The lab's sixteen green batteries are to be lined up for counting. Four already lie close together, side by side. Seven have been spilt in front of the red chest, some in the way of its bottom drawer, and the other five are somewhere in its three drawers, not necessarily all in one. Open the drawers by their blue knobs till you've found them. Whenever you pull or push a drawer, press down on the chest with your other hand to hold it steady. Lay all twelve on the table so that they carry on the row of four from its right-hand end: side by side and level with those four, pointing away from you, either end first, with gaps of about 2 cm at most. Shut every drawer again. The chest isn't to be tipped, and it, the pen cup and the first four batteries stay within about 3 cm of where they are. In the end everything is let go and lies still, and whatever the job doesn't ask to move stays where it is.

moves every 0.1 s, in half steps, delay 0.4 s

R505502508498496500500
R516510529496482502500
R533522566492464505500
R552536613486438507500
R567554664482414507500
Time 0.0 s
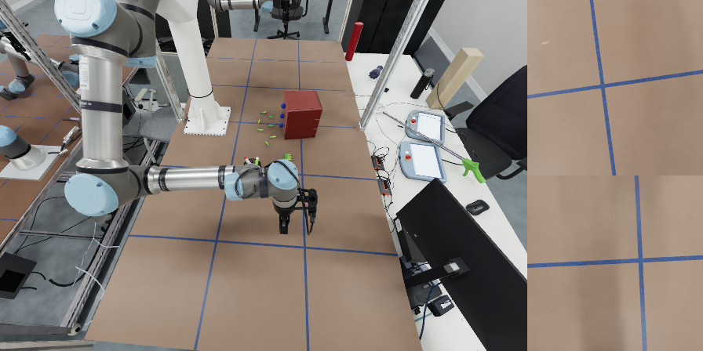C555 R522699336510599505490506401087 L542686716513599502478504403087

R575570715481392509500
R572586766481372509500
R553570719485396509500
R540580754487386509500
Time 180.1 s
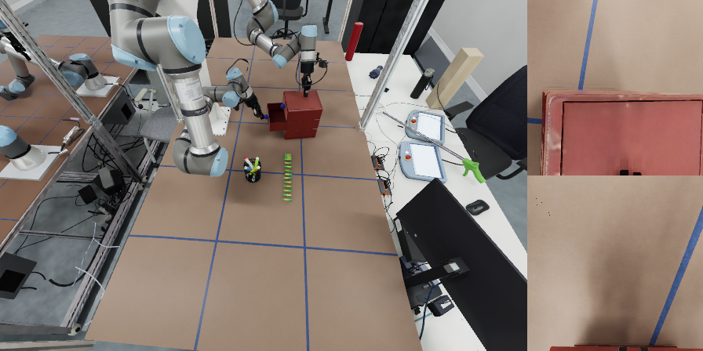C555 R499730514546589504491500600015 L560700523504590457509457410008

R552498504503500486500
R544498503501500488500
R544496503501500488500
R544496503501500488500
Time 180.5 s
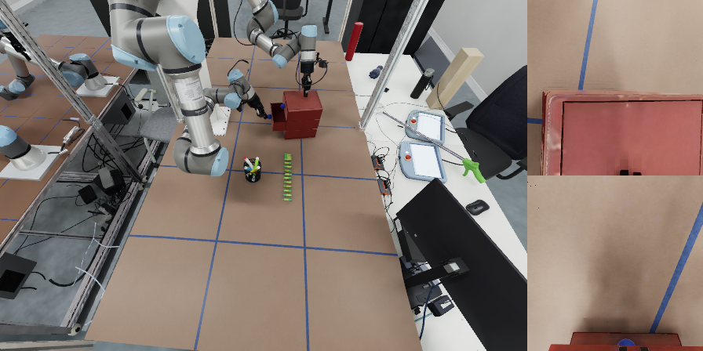C555 R505730515551586505490500600015 L560700523504590457509457410008

R546496503501500486500
R550498505501500486500
R550498505501500484500
R552498504501500484500
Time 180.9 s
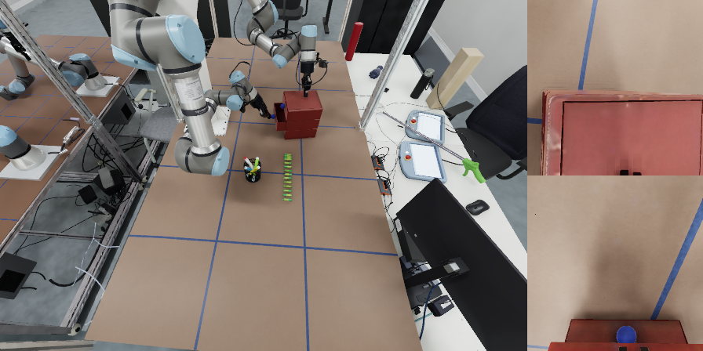C555 R510730515556583505490500600015 L560700523504590457509457410008

R542498503501500488500
R538498503501500492500
R534498504
R528498502
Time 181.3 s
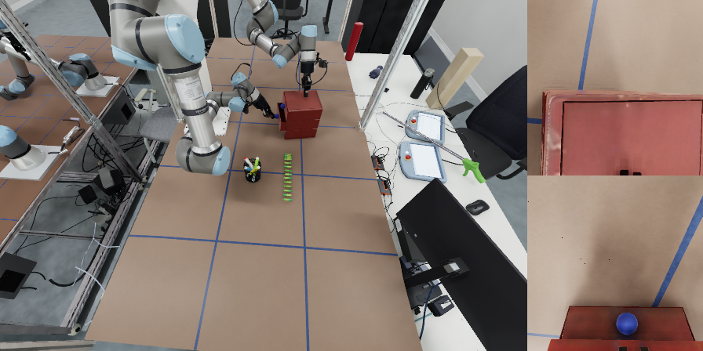C555 R516730516560580506490500600015 L560700523504590457509457410008

R522498502
R516498501
R510498501
R506498500
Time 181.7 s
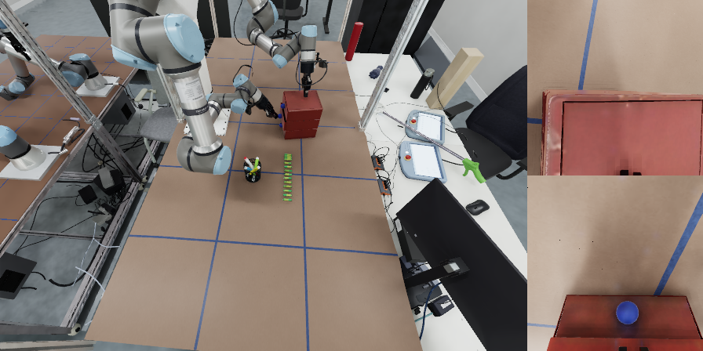C555 R520730516563577506490500600015 L560700523504590457509457410008

R504498500
R496508498500500500529
R488518499500500500529
R484522499500500500529
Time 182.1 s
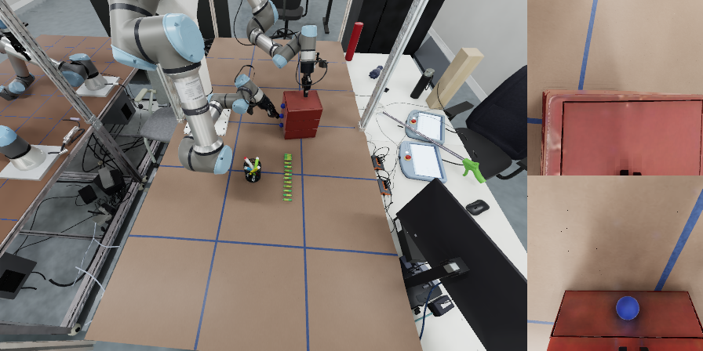C555 R522730516564577506490500600015 L560700523504590457509457410008

R484534499500500500529
R488540499500500500514
R494546498
R496548498
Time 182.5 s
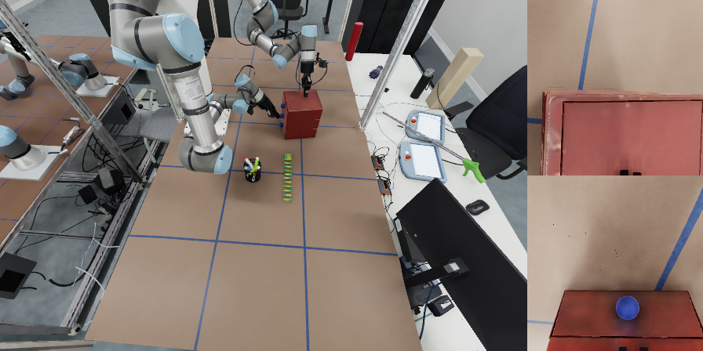C555 R522730516564577506490500600023 L560700523504590457509457410008

R498550498
R500550498
R500550498
R508546499
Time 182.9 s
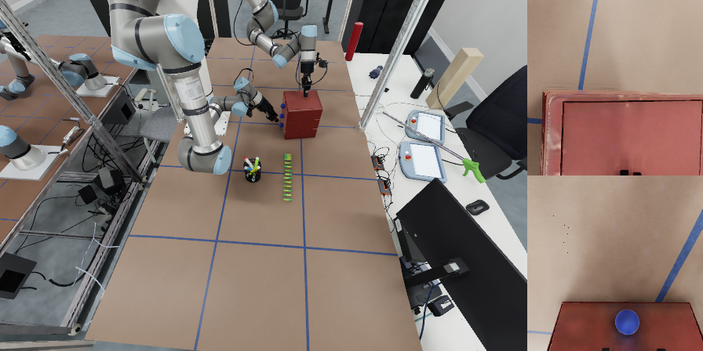C555 R521735516564577506490500600044 L560700523504590457509457410008

R516542503
R522540504
R528536504
R528526502
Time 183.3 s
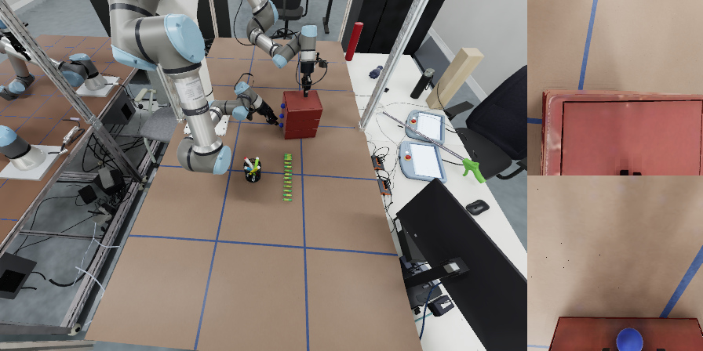C555 R521741516564577506490500600044 L560700523504590457509457410008

R528520502
R520512503
R516506501
R510502501500500500460
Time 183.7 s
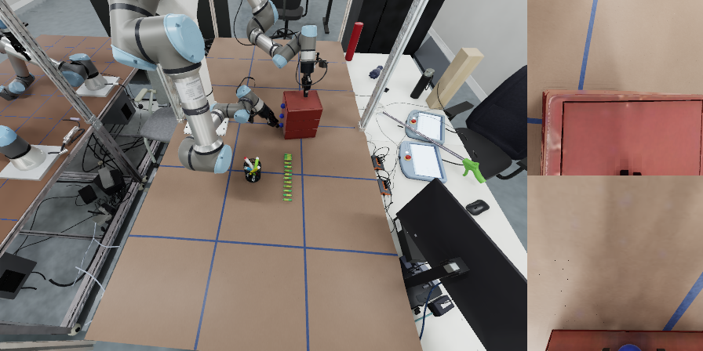C555 R523746516564577506490500600044 L560700523504590457509457410008

R506500500500500500460
R504500500500500500460
hold
R502498500500500500470
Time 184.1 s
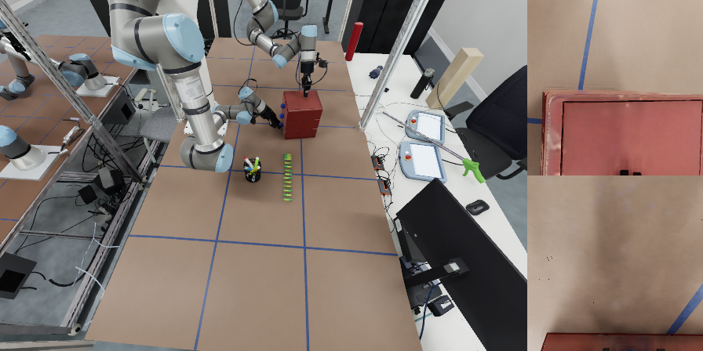C555 R526748516564577506490500600044 L560700523504590457509457410008

R502498500500500500472
R502498500500500500472
R502498500500500500472
R490498499
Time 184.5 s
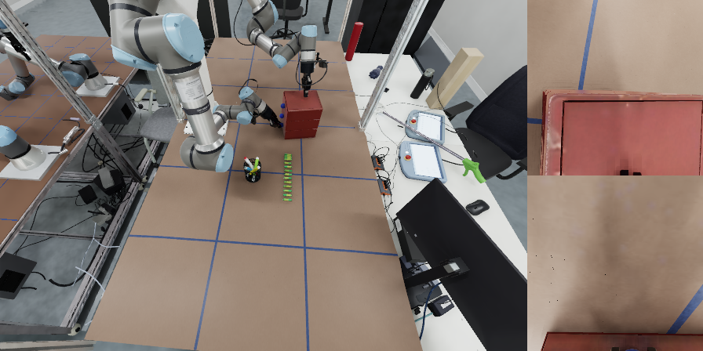C555 R526748516564577506490500600028 L560700523504590457509457410008

R478498498
R466498496
R456498497
R452498495
R452498495
R458498497
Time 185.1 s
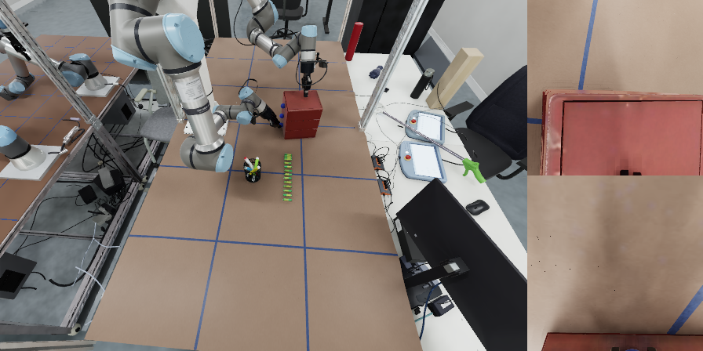C555 R525748516564577506490500600028 L560700523504590457509457410008

R458498495
R456498495
R454498495
R452498495
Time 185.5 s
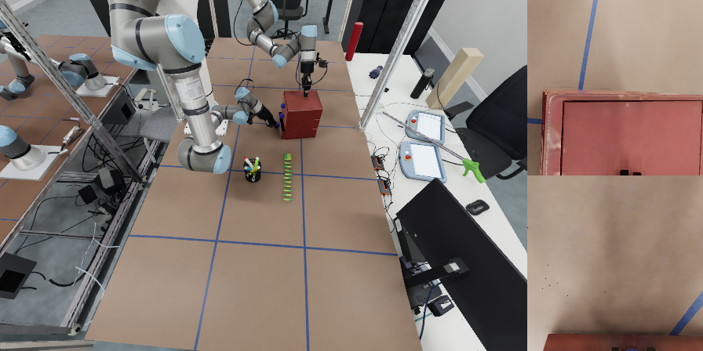C555 R520748516564577506490500600028 L560700523504590457509457410008

R452498495
R450498495
R456498495
R456498495
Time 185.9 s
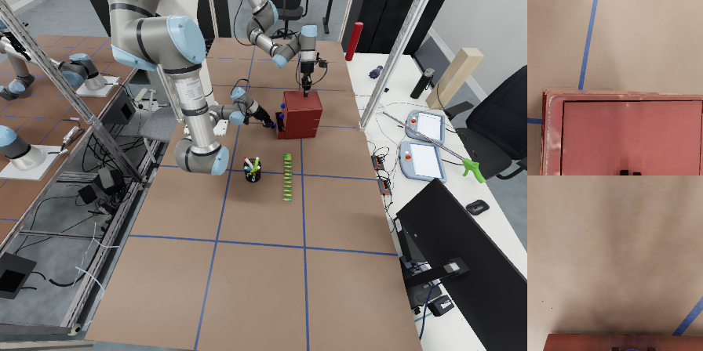C555 R515748515564577506490500600028 L560700523504590457509457410008

R456498495
R454498495
R454498495
R454498495
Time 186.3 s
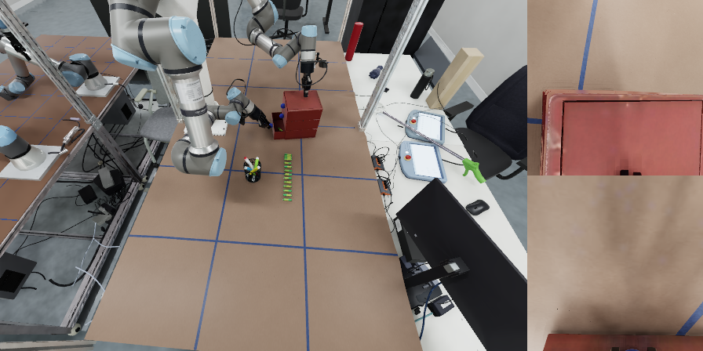C555 R509748515564577506490500600028 L560700523504590457509457410008

R456498495
R458498495
R468498496
R470498496
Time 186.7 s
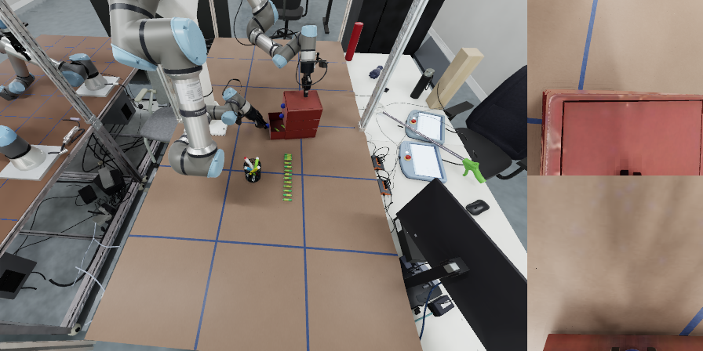C555 R504748514564577506490500600028 L560700523504590457509457410008

R474498496
R474498496
R474498498
R476498498
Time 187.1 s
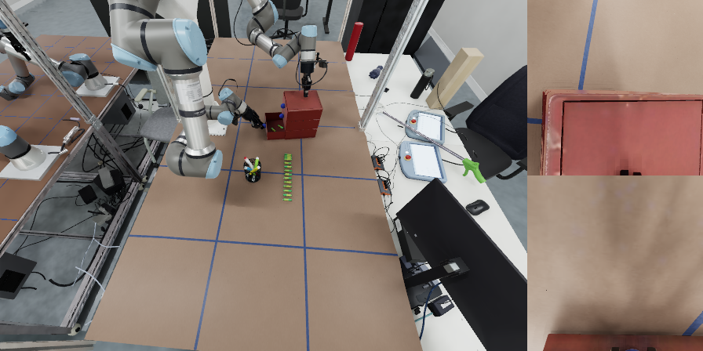C555 R499748514564577506490500600028 L560700523504590457509457410008

R478498498
R478498498
R480498497
R482498497
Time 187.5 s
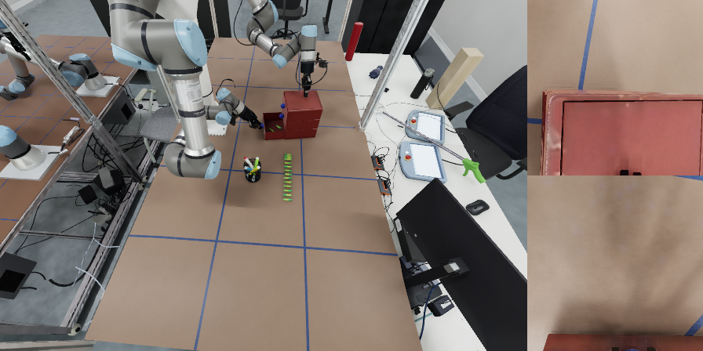C555 R496748514564577506490500600028 L560700523504590457509457410008

R484498499
R486498499
R488498499
R488498499
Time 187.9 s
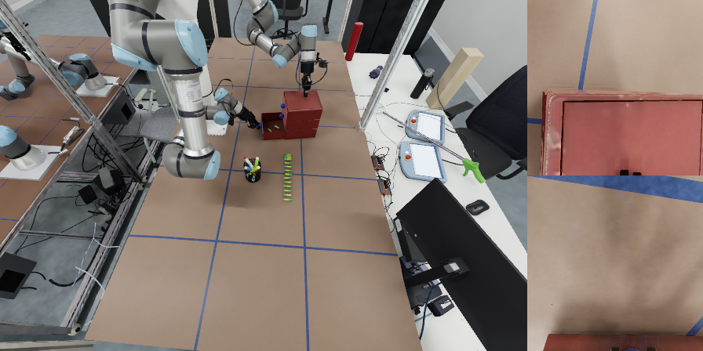C555 R493748513564577506490500600028 L560700523504590457509457410008

R490498499
R490498499
R490498499
R490498499
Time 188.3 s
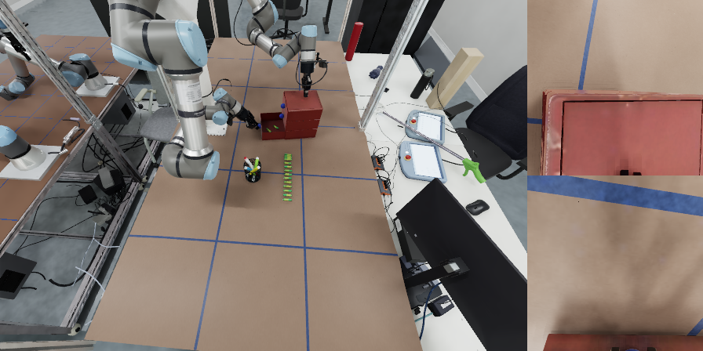C555 R491748513564577506490500600028 L560700523504590457509457410008

R490498499
R490498499
R492498499
R492498499
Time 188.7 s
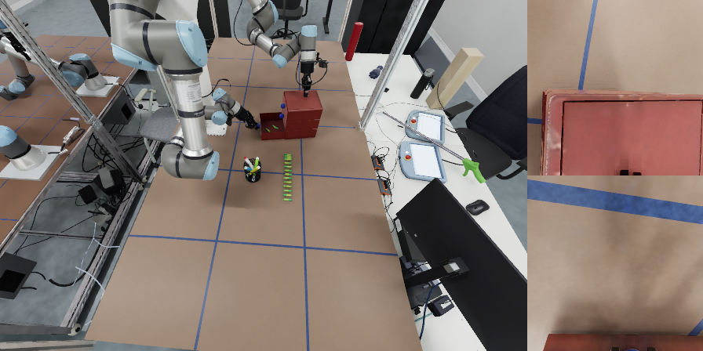C555 R490748513564577506490500600028 L560700523504590457509457410008

R492498499
R492498499
R494498498
R494498498
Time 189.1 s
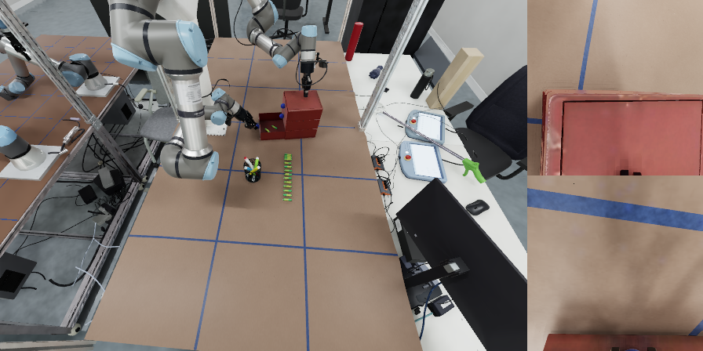C555 R489748513564577506490500600028 L560700523504590457509457410008

R496498500
hold
hold
hold
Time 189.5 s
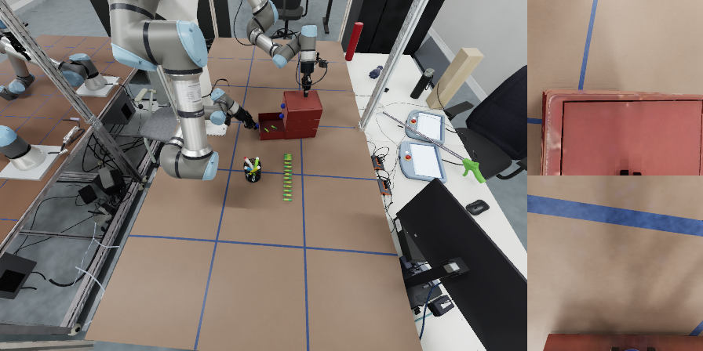C555 R488748513564577506490500600028 L560700523504590457509457410008

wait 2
R500498500500500500514
R500498500500500500510
R496476500500500500510
R490456499500500500510
R496422500502510504507
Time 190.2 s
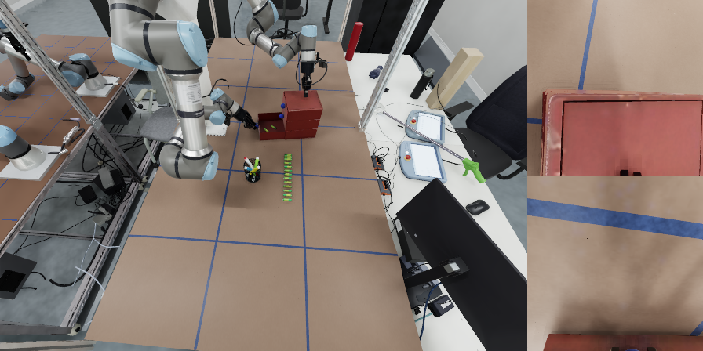C555 R488748513564577506490500600028 L560700523504590457509457410008

R504396502503518508500
R516386503505526512488
R528382506505532516488
R526410504505526514488
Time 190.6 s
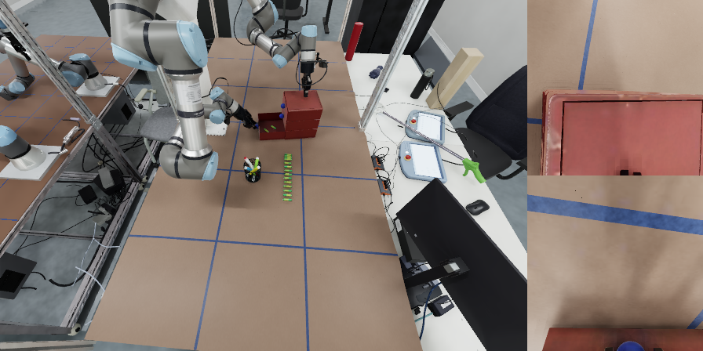C555 R488745513564577506490500600039 L560700523504590457509457410008

R518440503503518510490
R512466499500510506500
R506484500
R504492500
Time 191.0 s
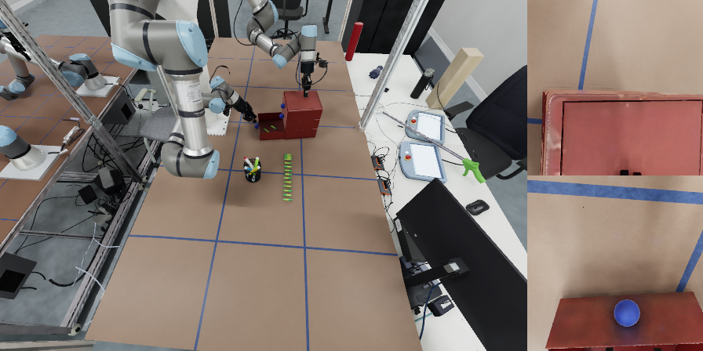C555 R489732514561579502500498600033 L560700523504590457509457410008

R504496500
hold
hold
hold
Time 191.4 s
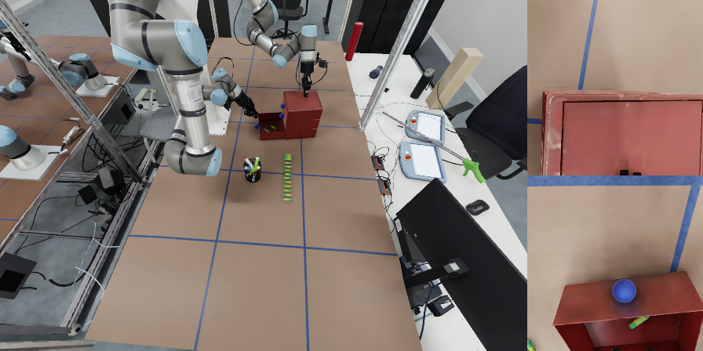C555 R490727514558581499505498600026 L560700523504590457509457410008

hold
R506508502502504502500
R522522506503516510500
R545540513505534522500
R573552519510556531500
R596552525513574541500
R612538528513588545500
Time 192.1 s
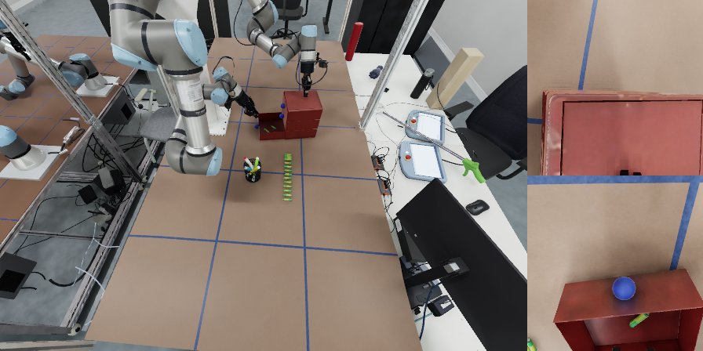C555 R491726514558582498506498600026 L560700523504590457509457410008

R616518530513592545500
R608498529513588541500
R586488522510572531500
R559486514507550522500
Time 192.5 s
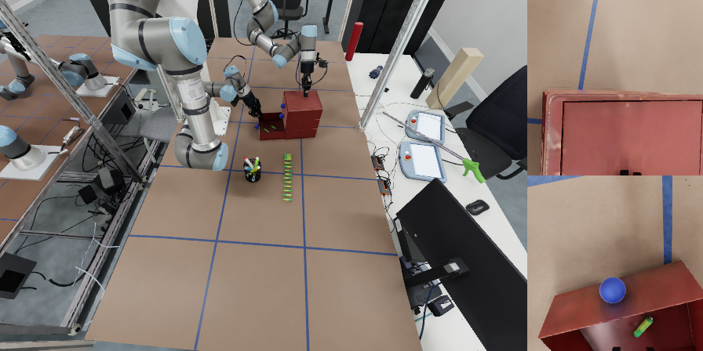C555 R499732516547588491526496596026 L560700523504590457509457410008

R535490508503530512500
R518494505500516506500
R508498501500506502500
hold
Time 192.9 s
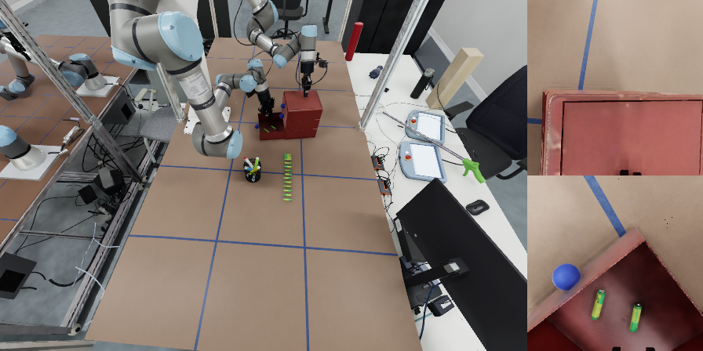C555 R511733519526595483559498581026 L560700523504590457509457410008

hold
hold
hold
hold
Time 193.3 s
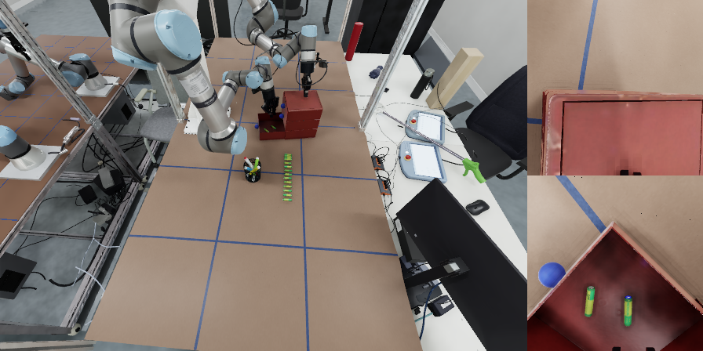C555 R515732520521596482566500575026 L560700523504590457509457410008

R500514500
R502526498
R502538496
R502546496
R500550496500502500500
R500550498
R500550498
R500550498
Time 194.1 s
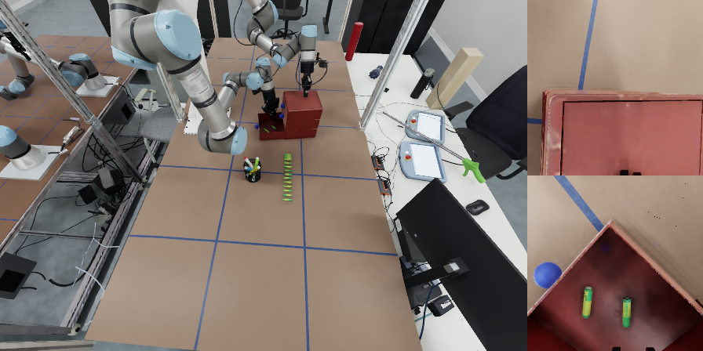C555 R515734520521596482566500575026 L560700523504590457509457410008

R500552496
R500552496
R500552496
R500552496
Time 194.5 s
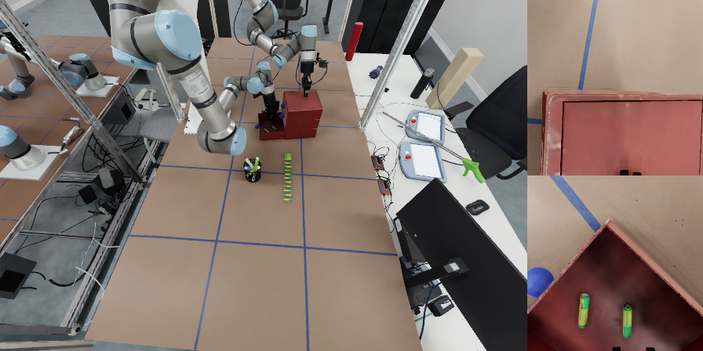C555 R516740520521596482567499575026 L560700523504590457509457410008

R502550496
R502550494
R502538496
R500528496
